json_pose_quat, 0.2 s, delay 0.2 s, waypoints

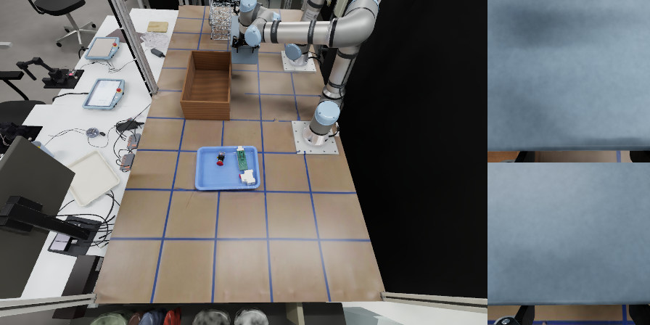R 427 -394 264, -1 33 -95, 100 1 -1, 88. L 427 -54 261, 0 -32 -95, -100 -1 0, 88. Camera 468 1133 999, -4 -50 -86, -100 0 4
{"right": {"position": [0.427, -0.394, 0.264], "rotation": [0.119, -0.696, -0.699, -0.114], "gripper": 0.088}, "left": {"position": [0.427, -0.054, 0.261], "rotation": [0.115, 0.700, -0.696, 0.113], "gripper": 0.088}}

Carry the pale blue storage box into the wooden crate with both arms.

{"right": {"position": [0.452, -0.364, 0.269], "rotation": [0.118, -0.678, -0.716, -0.114]}, "left": {"position": [0.452, -0.030, 0.266], "rotation": [0.114, 0.715, -0.679, 0.119]}}
